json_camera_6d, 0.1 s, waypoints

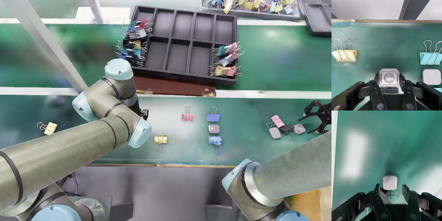R 585 63 778, -31 50 81, 34 85 -40, 55. L -136 58 794, 0 57 82, -100 -1 1, 48. Camera 777, 0 -43 -90
{"right": {"position": [0.585, 0.063, 0.778], "rotation": [0.888, -0.146, 0.436, 0.337, 0.852, -0.401], "gripper": 0.055}, "left": {"position": [-0.136, 0.058, 0.794], "rotation": [-0.015, 0.819, -0.574, -1.000, -0.011, 0.011], "gripper": 0.048}}

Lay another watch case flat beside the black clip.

{"right": {"position": [0.581, 0.066, 0.785], "rotation": [0.884, -0.145, 0.445, 0.342, 0.850, -0.401], "gripper": 0.055}, "left": {"position": [-0.136, 0.061, 0.798], "rotation": [-0.017, 0.816, -0.578, -1.000, -0.011, 0.014], "gripper": 0.008}}
